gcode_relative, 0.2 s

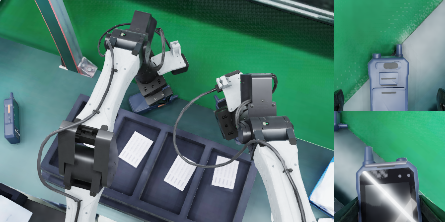R 479 7 142, 47 27 -84, 65 -75 13, 55. L 520 211 76, 21 -25 -95, -73 -68 2, 91. Camera 85 31 949, 39 14 -91, 34 -94 0

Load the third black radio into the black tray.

T1 G91 G1 X-25.2 Y-4.2 Z10.8 A1.3 B-2.7 C-11.1 S33.9
T2 G91 G1 X0.0 Y0.0 Z0.0 A0.0 B0.0 C0.0 S92.3
